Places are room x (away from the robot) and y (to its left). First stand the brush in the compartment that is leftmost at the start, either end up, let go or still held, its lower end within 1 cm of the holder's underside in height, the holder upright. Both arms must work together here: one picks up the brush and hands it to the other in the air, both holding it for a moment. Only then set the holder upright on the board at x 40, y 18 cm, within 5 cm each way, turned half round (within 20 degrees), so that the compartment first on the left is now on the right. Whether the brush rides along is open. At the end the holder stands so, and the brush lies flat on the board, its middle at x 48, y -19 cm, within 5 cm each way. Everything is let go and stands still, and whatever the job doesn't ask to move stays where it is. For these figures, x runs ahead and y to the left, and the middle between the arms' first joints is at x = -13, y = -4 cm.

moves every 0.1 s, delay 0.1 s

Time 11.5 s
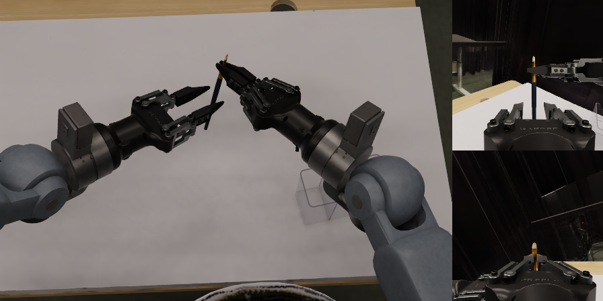C568 R493736381427509568564543564007e582738246 L491748376579526555560484421034e378669291

hold
R510496502502501495494
R520492505503503491494
R528488497505504488494 L492497501500503504529
R528488485505503488494 L483493502499506509529
R518493486503502492494 L484491505500504507519
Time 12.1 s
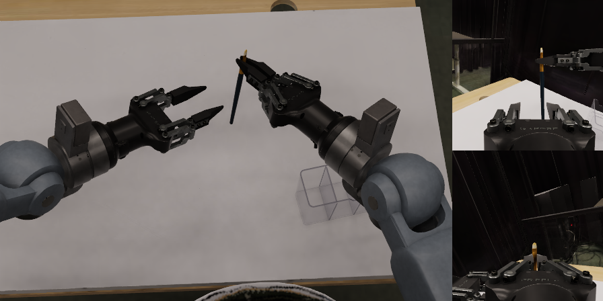C568 R502734381431515571572531562007e587736245 L489748375580531552558485420051e377668290

R514495482503501493494 L487492504501505506505e494492492
R518497474503502492494e523486474 L484495501500507508500e493491491
R521496470504503491494 L477489508500506509500
R511496479503501494494 L486492506500504506500
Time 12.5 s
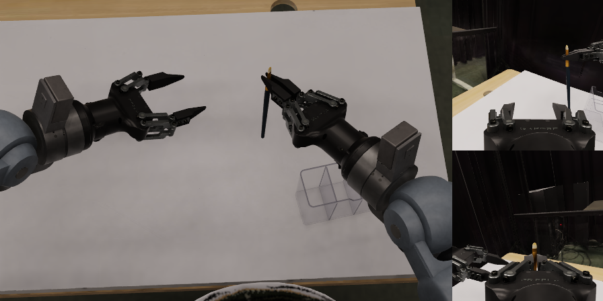C568 R510732373436520574577519561007e596731236 L483745376580540544552491415063e374662287

R511496479502501494494 L487493505501504506500
R517497476503502492494 L484496501500506508500
R516496473503502493494 L482491506501505508500
R512497478502501494494 L485494504500504506500
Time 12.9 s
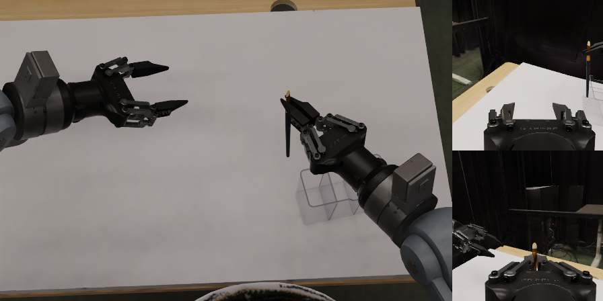C568 R516731363440523577580509560007e602725226 L477742378579548538546496411063e373658286

R509498482502501495494 L488496503500503505500
R509498486502501496494 L489498503500503505500
R507499488501501497494 L492497502500503504500
R506498491 L493497502500502503500e498501497
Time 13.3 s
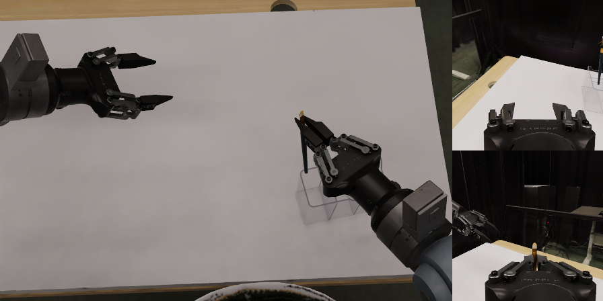C568 R520730357443525578581502559007e606719218 L472741378577553534541499409063e373655285

R504499492501500498494 L495498501e498502497
R504499494 L496499501500501501500
R503499495500501498494 L496500500
R503499495 L496499501500501502500
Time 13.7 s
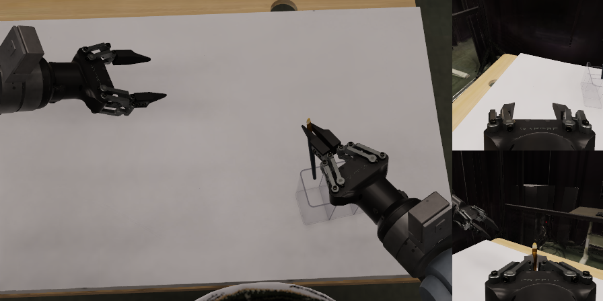C568 R522730354444526579581499558007e608716215 L471740379577555533539500408063e373654285

R503499494501500498494 L496499500
R503500495 L497499501500501502500
R501500497 L498501500
hold
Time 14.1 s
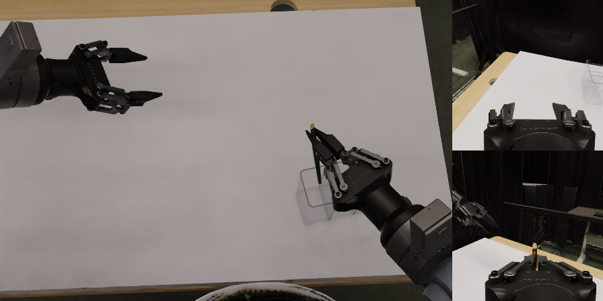C568 R523730352445526579582498558007e609715213 L469739379576557532538500408063e373654285

hold
hold
R500510500
R500520500
R501533499
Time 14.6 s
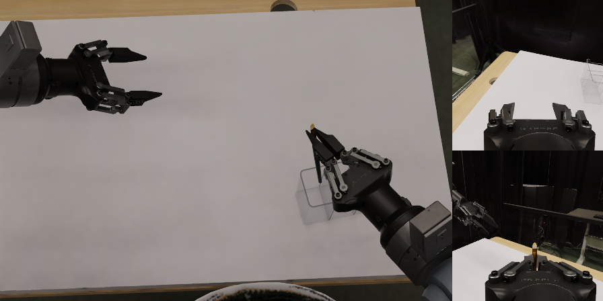C568 R524731352445525580582496558007e609715213 L469740379576557531538501408063e373654285

R500538499
R500529498
R500528499
R499532500
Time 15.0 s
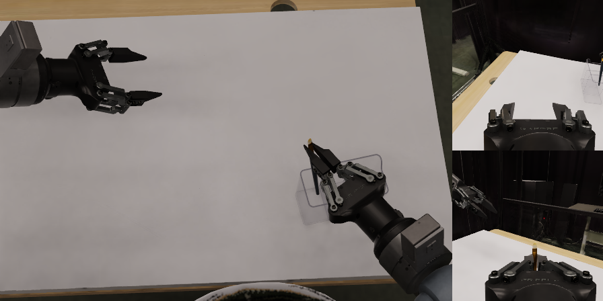C568 R524743352445526580582497558007e607716212 L469740379576557531538501407063e373654285

R499530499
R500523500
R499521500
R499519500
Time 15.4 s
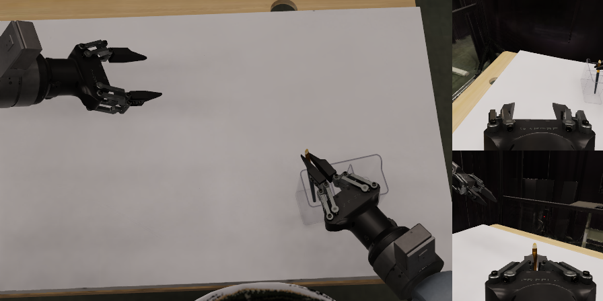C568 R524753352445526580582497558007e605717212 L469740379576557531538501407063e373654285

R499512500
R499504500500500499529
R498502499500500499529
R498501500499500500523
